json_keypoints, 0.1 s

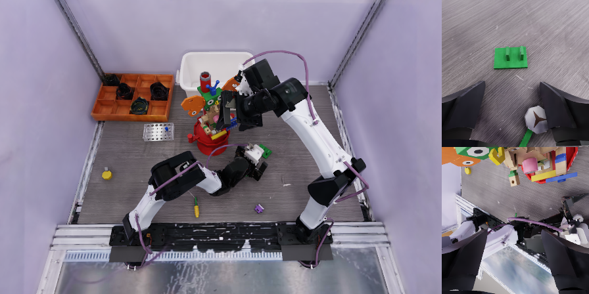R 278 -30 315, 31 56 -77, 28 -83 -49, 86. L 302 -148 28, 71 -65 -26, -68 -73 -2, 86. Camera -171 7 968, 49 -1 -87, -1 -100 0
{"right": {"points": [241.2, -97.3, 407.3, 263.1, 13.9, 341.1, 292.7, -73.8, 289.0]}, "left": {"points": [216.4, -69.6, 58.6, 266.1, -186.6, 26.7, 337.8, -109.2, 29.1]}}

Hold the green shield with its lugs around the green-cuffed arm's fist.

{"right": {"points": [241.3, -97.4, 407.5, 263.1, 13.8, 341.3, 292.8, -73.8, 289.2]}, "left": {"points": [220.0, -75.4, 59.2, 273.7, -191.2, 28.7, 343.1, -110.9, 30.8]}}
